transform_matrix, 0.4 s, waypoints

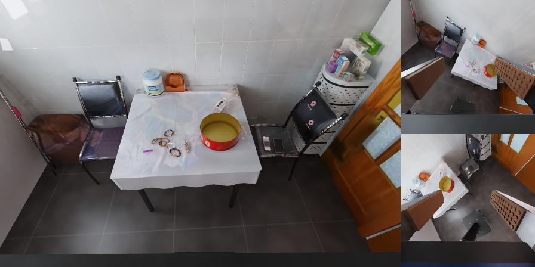R 246 -510 760, 55 0 -84, -54 -76 -36, 75. L 328 528 760, 78 -3 -62, 30 -86 41, 75. Base. Camera 26 1 1013, 66 1 -75, 0 -100 -1
right matrix: 0.637 -0.543 0.548 0.246 -0.651 -0.759 0.004 -0.510 0.413 -0.359 -0.837 0.760; gripper: 0.075
left matrix: 0.547 0.300 0.782 0.328 0.509 -0.860 -0.026 0.528 0.664 0.413 -0.623 0.760; gripper: 0.075
base: 0.000 0.000 0.000

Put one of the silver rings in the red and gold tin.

right matrix: 0.638 -0.542 0.547 0.246 -0.650 -0.760 0.003 -0.510 0.414 -0.358 -0.837 0.760
left matrix: 0.547 0.300 0.781 0.327 0.509 -0.860 -0.026 0.528 0.664 0.412 -0.623 0.760
base: 0.020 0.001 -0.033
